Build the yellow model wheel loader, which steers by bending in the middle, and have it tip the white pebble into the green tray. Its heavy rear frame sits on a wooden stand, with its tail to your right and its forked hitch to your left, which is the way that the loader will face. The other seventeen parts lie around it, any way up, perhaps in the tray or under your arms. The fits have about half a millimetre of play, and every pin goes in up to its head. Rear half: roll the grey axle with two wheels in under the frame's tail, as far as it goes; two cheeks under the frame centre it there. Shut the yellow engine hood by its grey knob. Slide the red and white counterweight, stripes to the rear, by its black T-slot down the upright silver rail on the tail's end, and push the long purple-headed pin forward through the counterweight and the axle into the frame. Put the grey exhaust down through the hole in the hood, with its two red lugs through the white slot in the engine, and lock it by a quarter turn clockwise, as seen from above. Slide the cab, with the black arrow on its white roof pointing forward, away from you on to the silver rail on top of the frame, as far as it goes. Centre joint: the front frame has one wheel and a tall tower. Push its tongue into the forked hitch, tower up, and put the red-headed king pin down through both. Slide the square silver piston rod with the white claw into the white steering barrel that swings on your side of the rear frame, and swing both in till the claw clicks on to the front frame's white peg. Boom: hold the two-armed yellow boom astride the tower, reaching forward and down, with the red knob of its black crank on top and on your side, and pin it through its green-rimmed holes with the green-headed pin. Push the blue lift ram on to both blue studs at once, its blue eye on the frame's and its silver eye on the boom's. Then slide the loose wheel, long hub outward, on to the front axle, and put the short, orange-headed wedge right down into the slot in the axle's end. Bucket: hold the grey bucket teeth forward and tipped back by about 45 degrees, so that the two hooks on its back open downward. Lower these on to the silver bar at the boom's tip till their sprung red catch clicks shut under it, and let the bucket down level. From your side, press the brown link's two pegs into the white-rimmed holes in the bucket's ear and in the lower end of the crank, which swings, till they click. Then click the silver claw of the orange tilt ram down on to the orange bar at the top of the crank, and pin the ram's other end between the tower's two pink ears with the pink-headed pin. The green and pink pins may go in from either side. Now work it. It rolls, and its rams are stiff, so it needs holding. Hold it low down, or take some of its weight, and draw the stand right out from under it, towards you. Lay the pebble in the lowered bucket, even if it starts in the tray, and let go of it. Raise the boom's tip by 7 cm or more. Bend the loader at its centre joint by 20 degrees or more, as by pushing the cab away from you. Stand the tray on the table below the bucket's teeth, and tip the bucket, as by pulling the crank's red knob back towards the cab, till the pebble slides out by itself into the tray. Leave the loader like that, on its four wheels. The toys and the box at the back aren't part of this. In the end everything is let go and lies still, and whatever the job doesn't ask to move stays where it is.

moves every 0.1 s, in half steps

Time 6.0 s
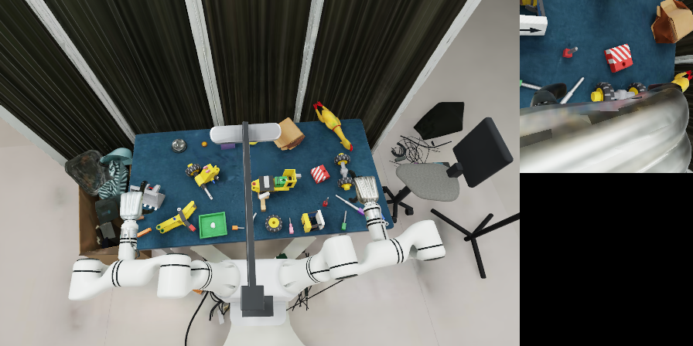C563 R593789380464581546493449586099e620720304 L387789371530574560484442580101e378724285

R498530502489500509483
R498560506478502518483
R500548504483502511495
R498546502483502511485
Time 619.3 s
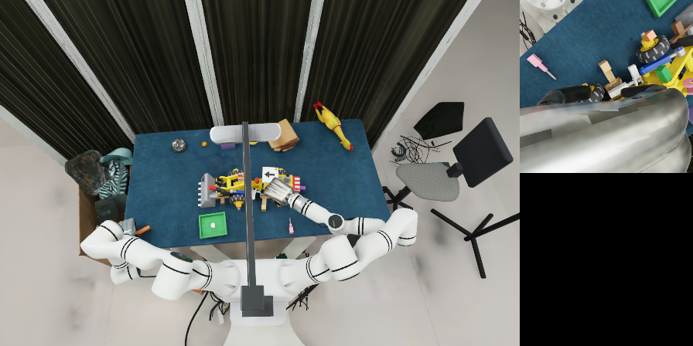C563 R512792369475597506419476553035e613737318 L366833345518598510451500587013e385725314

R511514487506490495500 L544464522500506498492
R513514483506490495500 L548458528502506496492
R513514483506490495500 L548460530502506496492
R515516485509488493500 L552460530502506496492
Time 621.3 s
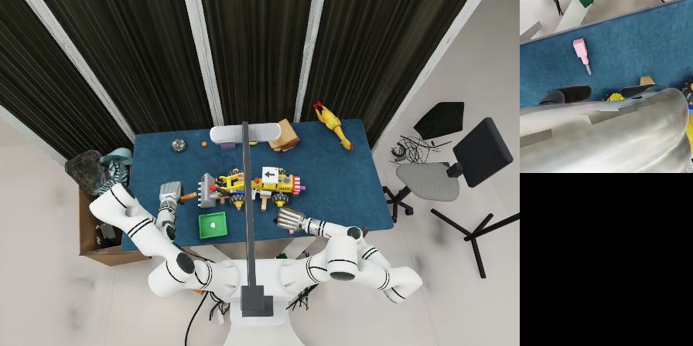C563 R528812353493596528401490512035e608757279 L421801374533594509474500597013e402698332

R515530485506490495500 L560480529500508496492
R515534483506490495500 L562480529500508496492
R513532483504492494500 L562478529502508494492
R513532483504492494500 L560480529500508496492
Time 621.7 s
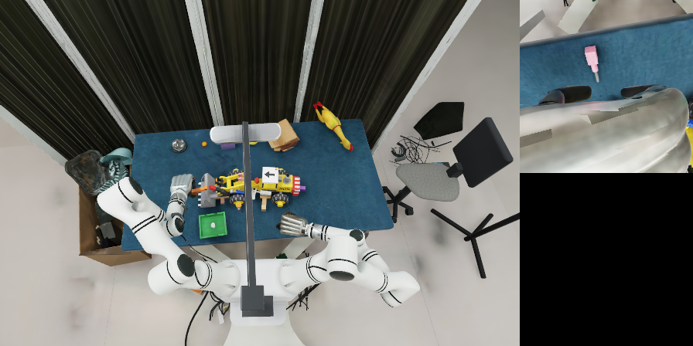C563 R531819350496594533400494505035e606759276 L433797380536593508479500598013e407694335

R516536481506490495500 L562482529500508496492
R514536481504490496500 L560480531502508496492e521490510
R511534483504492496500 L560484531502508496492
R513534483506490495500 L566486532500506494492
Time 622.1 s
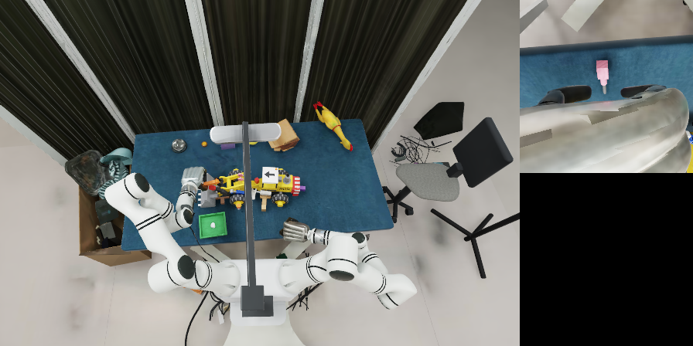C563 R535826347498592538400499497035e604760275 L445793387539592507484499599013e413692337

R514534481504490494500 L562488529500508496492
R505520488 L562492529500508496492
R499506494 L560496529500508496492
L556498525500508496492
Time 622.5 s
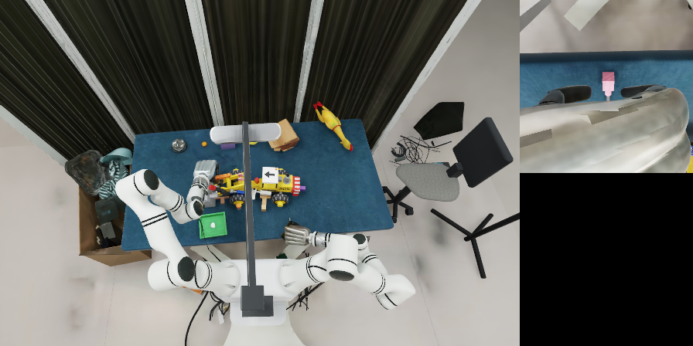C563 R536830346499592539400501494035e603761275 L457791393542591506490499599013e419691339

L539500515500506496492
L527512510
L521520508
L522520506
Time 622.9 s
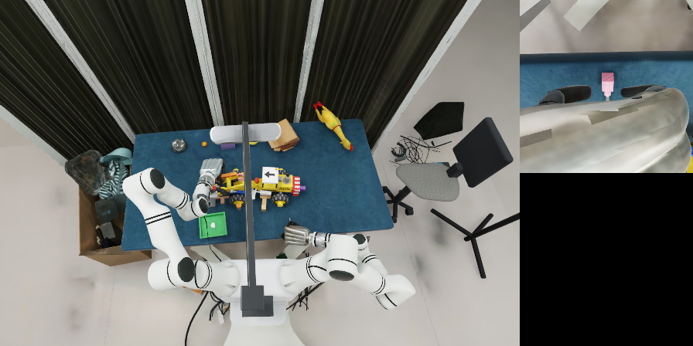C563 R536830345498592539400501494035e603761274 L463794395543590505492499600013e422694342

L515514507502502500492
L514512505e499520508
L512512505
L512512503
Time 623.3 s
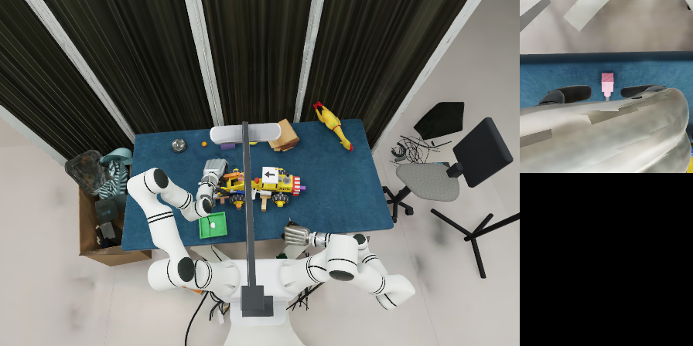C563 R536830345498592539400501494035e603761274 L465796396543590505493498600013e423697344

L510510505500502498492
L510510505
L506506502
L504504498
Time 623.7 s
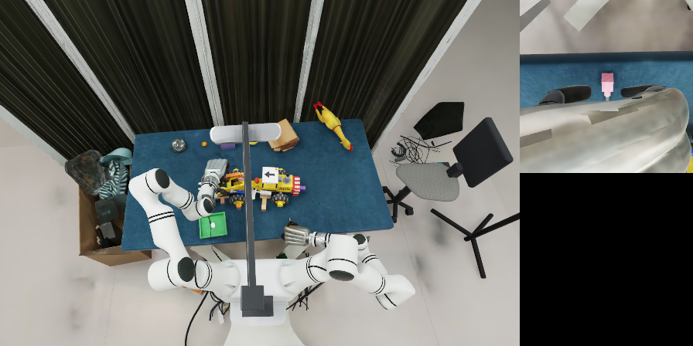C563 R536830345498592539400501494035e603761274 L466798397544590505493498600013e424699344

hold
hold
L502500500500500504492
L504500500500498506492
L504498502499498508492
